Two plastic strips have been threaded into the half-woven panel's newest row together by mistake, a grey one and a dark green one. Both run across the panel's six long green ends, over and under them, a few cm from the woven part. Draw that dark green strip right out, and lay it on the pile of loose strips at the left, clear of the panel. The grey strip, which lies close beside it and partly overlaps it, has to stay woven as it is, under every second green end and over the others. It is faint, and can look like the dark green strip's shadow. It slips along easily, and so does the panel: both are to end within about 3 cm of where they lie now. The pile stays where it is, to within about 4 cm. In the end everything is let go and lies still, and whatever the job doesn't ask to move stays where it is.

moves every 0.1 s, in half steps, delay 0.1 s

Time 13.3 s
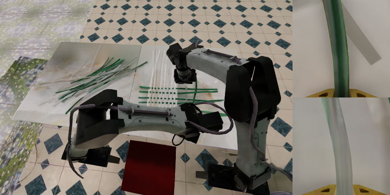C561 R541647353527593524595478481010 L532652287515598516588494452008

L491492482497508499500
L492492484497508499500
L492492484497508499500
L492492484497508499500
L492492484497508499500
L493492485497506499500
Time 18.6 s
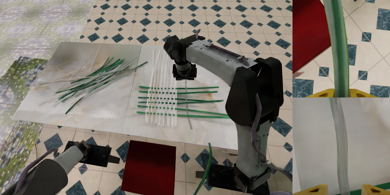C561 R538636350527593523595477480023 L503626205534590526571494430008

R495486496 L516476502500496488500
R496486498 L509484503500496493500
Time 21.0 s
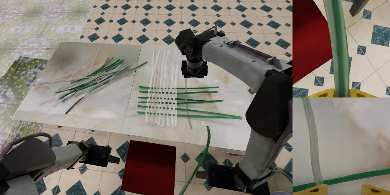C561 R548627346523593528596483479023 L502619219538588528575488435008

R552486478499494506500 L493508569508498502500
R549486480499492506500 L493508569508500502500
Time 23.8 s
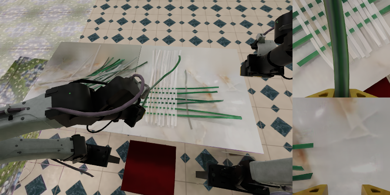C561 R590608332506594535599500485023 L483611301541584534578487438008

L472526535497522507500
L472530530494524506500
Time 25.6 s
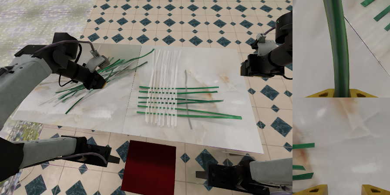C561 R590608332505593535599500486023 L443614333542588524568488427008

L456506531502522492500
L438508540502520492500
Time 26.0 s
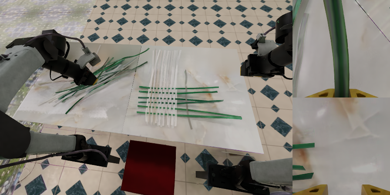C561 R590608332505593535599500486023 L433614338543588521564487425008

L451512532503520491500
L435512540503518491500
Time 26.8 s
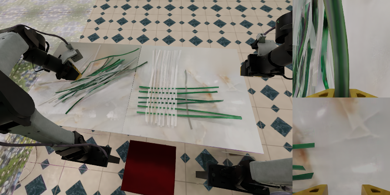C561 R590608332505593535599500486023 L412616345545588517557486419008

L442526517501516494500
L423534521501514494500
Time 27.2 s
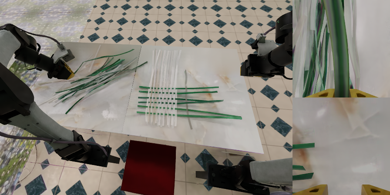C561 R590608332505593535599500486023 L403617347546588515554486417008

L437534513501516497500
L422540515499516498500
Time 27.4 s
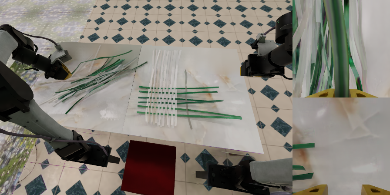C561 R590608332505593535599500486023 L398618348545588514551487415008

L419556512497518502500
L422564508496520505500
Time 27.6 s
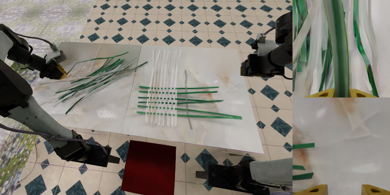C561 R590608332505593535599500486023 L391620349544589513549487414008

L438560504497518502500
L441570498494520506500
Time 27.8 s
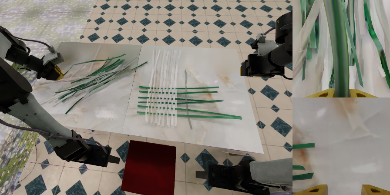C561 R590608332505593535599500486023 L385623350542590510546488412008

L446578494495522510500
L461570495494520509500
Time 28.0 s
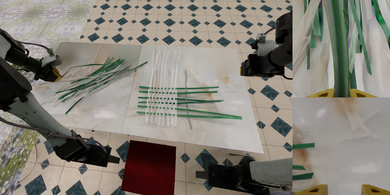C561 R590608332505593535599500486023 L382626349541591508544488411008

L467572493493520512500
L472572490493518512500
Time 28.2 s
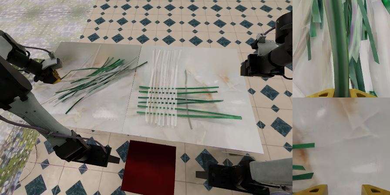C561 R590608332505593535599500486023 L378629349535593506539491408008

L475576488492518510500
L488570482488514503500
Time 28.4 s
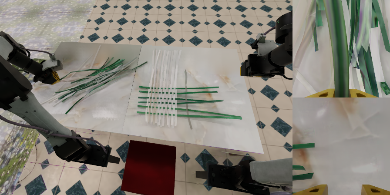C561 R590608332505593535599500486023 L375632350530595505536494407008

L492566481488512500500
L496564483488510500500
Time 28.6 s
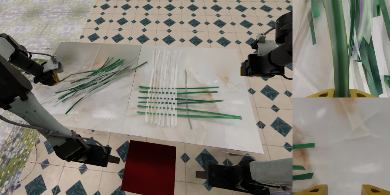C561 R590608332505593535599500486023 L374634349527596503534494406008

L499564484488510500500
L502562484490510499500
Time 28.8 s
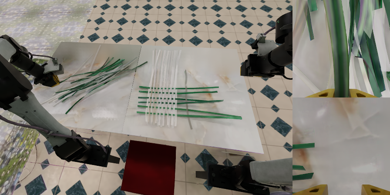C561 R590608332505593535599500486023 L373636348524597502533494406008

L504560483490510499500
L505558485490510499500
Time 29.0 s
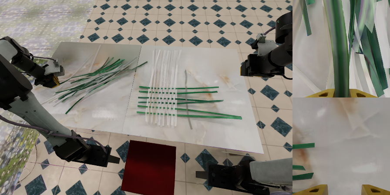C561 R590608332505593535599500486023 L372638348522597501532494405008

L505554485491510501500
L507548488492510498500
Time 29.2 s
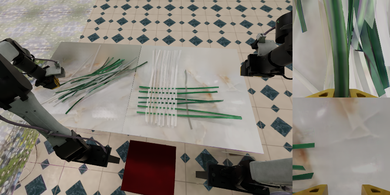C561 R590608332505593535599500486023 L371640347520598500531494405008

L511540488492508495500
L513536491496506493500
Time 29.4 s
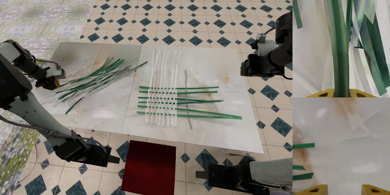C561 R590608332505593535599500486023 L370640347519598499530493405008

L515536493495506492500
L516532495495506492500
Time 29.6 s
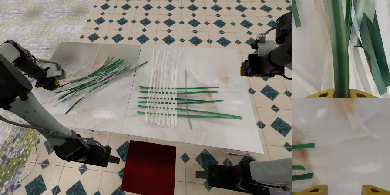C561 R590608332505593535599500486023 L370641347519598499530493405008

L516530495495506492500
L514530496495504492500
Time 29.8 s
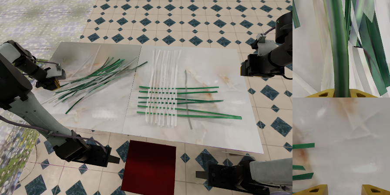C561 R590608332505593535599500486023 L371641346519598498529493404008

L511526495496502493500
L507516500
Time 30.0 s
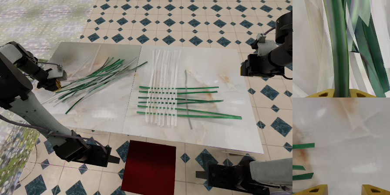C561 R590608332505593535599500486023 L372644346521598496528490404008

L506506501
L502500503
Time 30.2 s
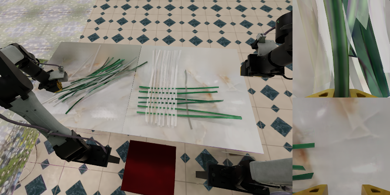C561 R590608332505593535599500486023 L372645345521598495527490404008

L502500503
hold
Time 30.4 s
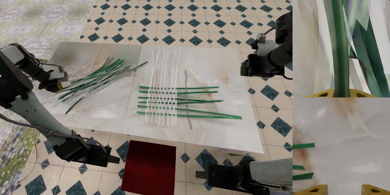C561 R590608332505593535599500486023 L372645346522598496527490404008

hold
hold
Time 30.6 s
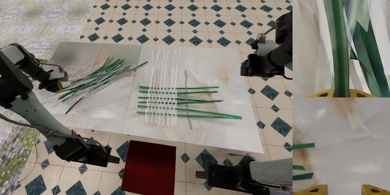C561 R590608332505593535599500486023 L372645346522597496527490404008

hold
L500500500500500500523
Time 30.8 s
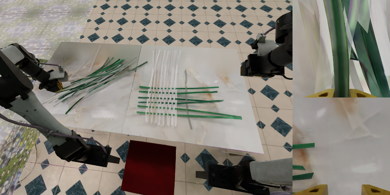C561 R590608332505593535599500486023 L372645346522597496527490404008

L500498500500500500523
L500498500500500500513
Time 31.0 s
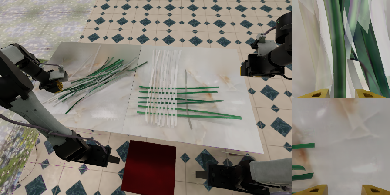C561 R590608332505593535599500486023 L372645346522597496527490404030

hold
L498490501504500502500
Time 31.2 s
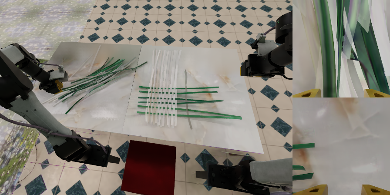C561 R590608332505593535599500486023 L372645346522597496527490404030

L498484504
L496456505512500507500
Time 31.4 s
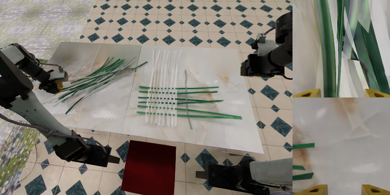C561 R590608332505593535599500486023 L372645346522597496527490404030

L494430509519500511500
L492400510527500516500
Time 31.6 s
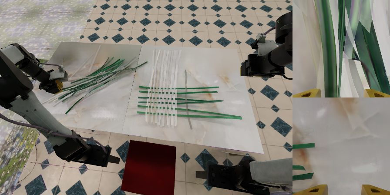C561 R590608332505593535599500486023 L372644346521598498527492404030

L492380510532500520500
L493392504528500518500
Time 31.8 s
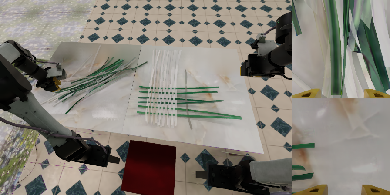C561 R590608332505593535599500486023 L371635347517598505527500404030

L496414501523500514500
L496446498513500508500
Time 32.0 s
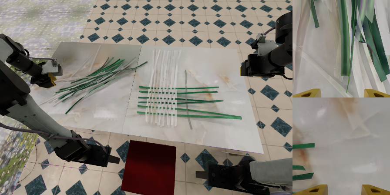C561 R590608332505593535599500486023 L371630348514599510527506404030

L498464497509500506500
L498472497508498505500
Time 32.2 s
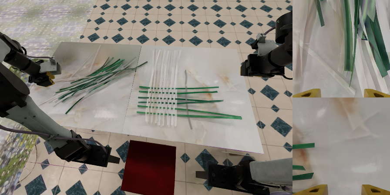C561 R590608332505593535599500486023 L371628348513598512527508404030

L498472497506498506500
L498472497506498506500
L497472495506498506500
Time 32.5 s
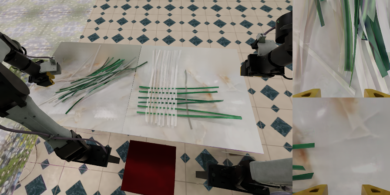C561 R590608332505593535599500486024 L371628348513598512527508404030

L497476495505498504500
L498486497
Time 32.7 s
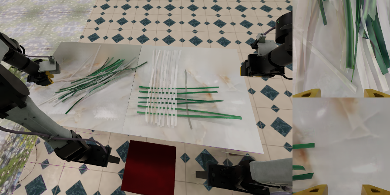C561 R590608332505593535599500486024 L371625348511598515526511404030

hold
hold
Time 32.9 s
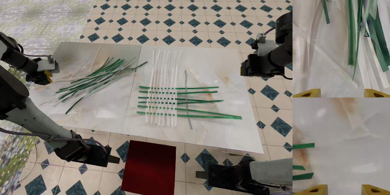C561 R590608332505593535599500486023 L371624348511598515526512404030

hold
hold
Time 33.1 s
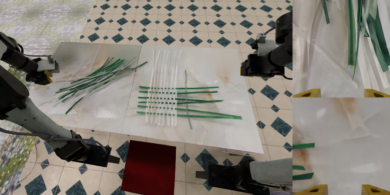C561 R590608332505593535599500486024 L371624348511598515526512404030

hold
hold
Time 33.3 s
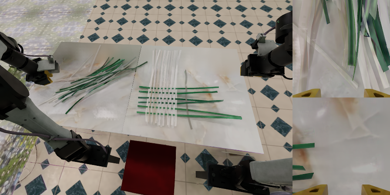C561 R590608332505593535599500486023 L371624348511598515526512404030

hold
hold
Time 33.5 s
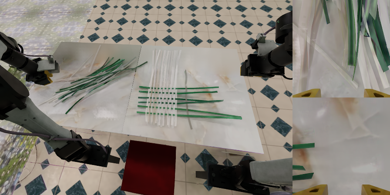C561 R590608332505593535599500486024 L371624348511598515526512404030

hold
hold
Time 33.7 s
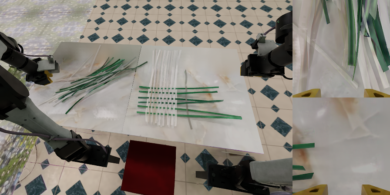C561 R590608332505593535599500486024 L371624348511598515526512404030

hold
hold
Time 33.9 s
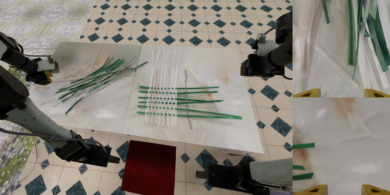C561 R590608332505593535599500486024 L371624348511598515526512404030

hold
hold
